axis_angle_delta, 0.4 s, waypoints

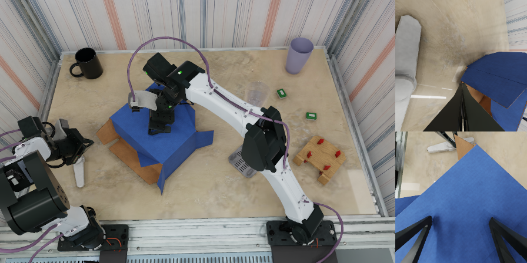R 318 132 159, -1 50 -86, 100 3 1, 90. L 288 344 75, 54 -44 -72, 42 -60 68, 0. Camera -169 -2 936, 50 0 -87, -2 -100 -1

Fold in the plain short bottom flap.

right position: -0.2 -0.5 -1.5; rotation: -0.89 0.46 0.03 2.7; gripper: 9.1
left position: 1.7 0.1 0.2; rotation: -0.71 0.51 0.48 8.5
